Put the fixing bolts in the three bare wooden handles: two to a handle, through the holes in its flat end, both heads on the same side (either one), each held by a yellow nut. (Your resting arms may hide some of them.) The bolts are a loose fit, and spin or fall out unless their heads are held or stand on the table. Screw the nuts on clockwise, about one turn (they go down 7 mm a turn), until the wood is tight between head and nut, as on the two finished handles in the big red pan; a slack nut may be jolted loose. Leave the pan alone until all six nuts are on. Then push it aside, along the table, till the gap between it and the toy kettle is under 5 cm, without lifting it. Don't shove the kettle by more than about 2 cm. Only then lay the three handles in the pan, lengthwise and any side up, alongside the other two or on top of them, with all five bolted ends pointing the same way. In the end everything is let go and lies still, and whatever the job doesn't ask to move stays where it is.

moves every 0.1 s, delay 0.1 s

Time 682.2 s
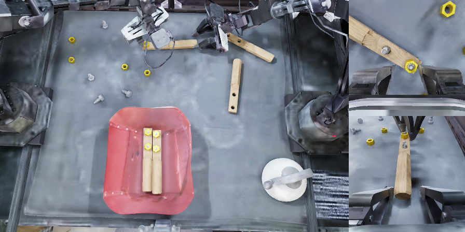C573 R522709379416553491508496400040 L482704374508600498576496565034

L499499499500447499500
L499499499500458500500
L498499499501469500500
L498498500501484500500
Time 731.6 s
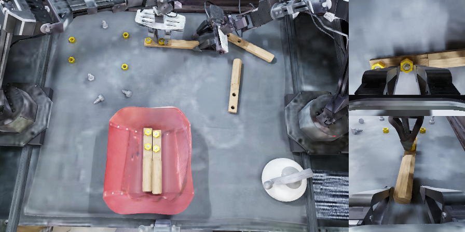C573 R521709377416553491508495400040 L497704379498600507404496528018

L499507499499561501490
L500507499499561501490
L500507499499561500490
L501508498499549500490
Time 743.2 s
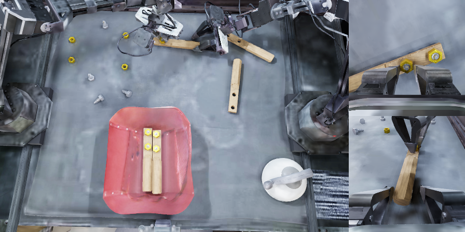C573 R521709377416553490509495400040 L493705379505600494582492444019

L494507490498527504490
L494507490498515504490
L494507491498508504490
L493507492498503504490
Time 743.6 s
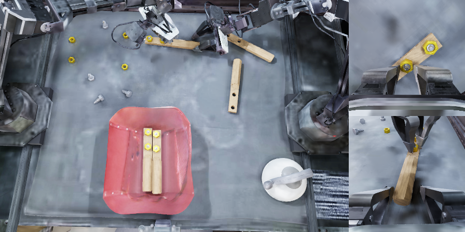C573 R521709377416553490509495400040 L493705380503600494564493423019

L494507491498503504490
L494507491498503504490
L493507492498502504490
L493507492498502504490
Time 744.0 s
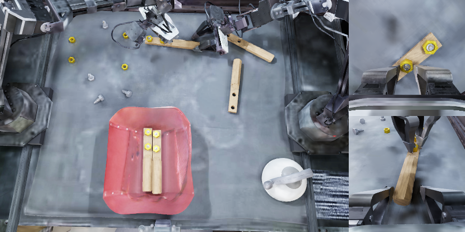C573 R521709377416553490509495400040 L493705380503600494563493422019

L493507492498502504490
L494507491498502504490
L494507492498502504490
L494507492498502504490
L494507491498502504490
L494507491498502504490
L494507492498502504490
L494505493498501504490
L495504494498501503490
L496502495498500503490
L498500496499500503490
L499498497499499503490
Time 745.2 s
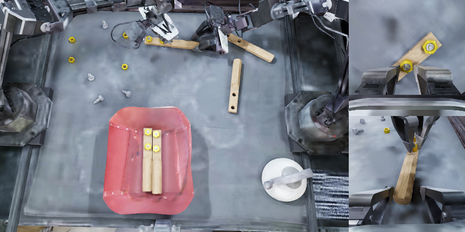C573 R521709377416553490509495400040 L493705379502600493563493422019

L500496498
L500497498
L501497498
L501497498
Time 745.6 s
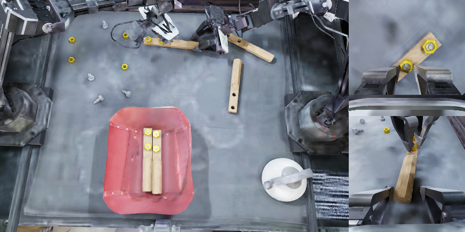C573 R521709377416553490508495400040 L492705379500600492564494423019

L501497499
L501497498500500501515
L502497499500500501515
L502496500500500500512
R498501497 L502497504
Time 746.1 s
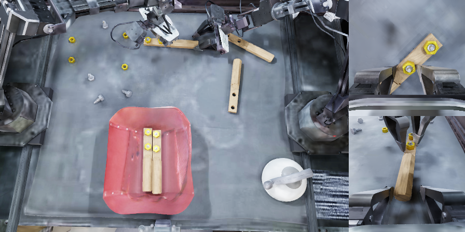C573 R522709378416553491507495400040 L492705378498600491563495422031

R497501496 L502497504
R497500497 L502497504
R497501497 L501498504
R497500497 L500499503
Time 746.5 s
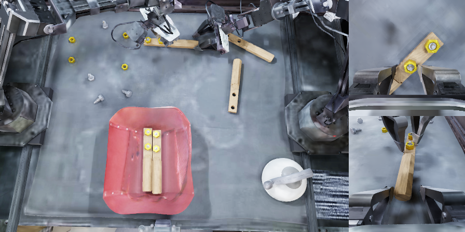C573 R522709378416553491507495400040 L493704378498600492563495422032

R497500497 L499499503
R498500498 L499497502500491500500
L499495501500483500500
L499495500500465500500
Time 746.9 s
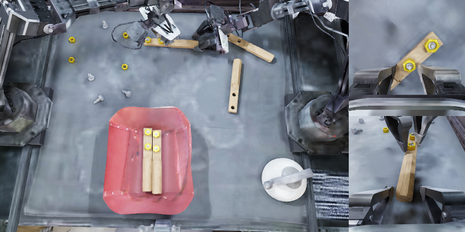C573 R522709377416553491508495400040 L493704378499600492568494427032

L500496500501451499500
L500496501501443499500
L500496500500442499500
L500496499500441499500
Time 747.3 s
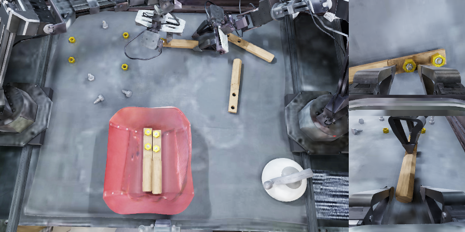C573 R522709377416553491508495400040 L493704377504600493598495480032

L501496499500441499500
L501496499500441499500
L501496500500442499500
L501496500501442499500
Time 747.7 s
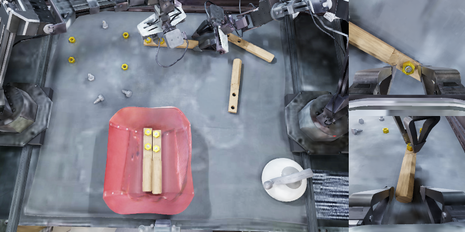C573 R522709377416553491508495400040 L495704375507600497584496554032

L501496501501442499500
L502497501501442499500
L502497501501442499500
L502497501501441499500
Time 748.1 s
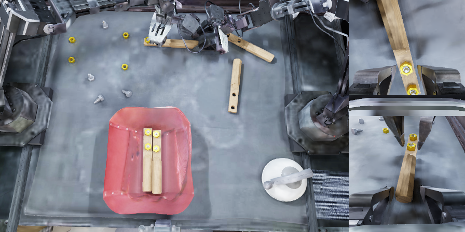C573 R522709377416553491508495400040 L497704376507600503523496597032

L502498501501441499500
L502497502501442499500
L501498502501442499500
L501498502501442500500
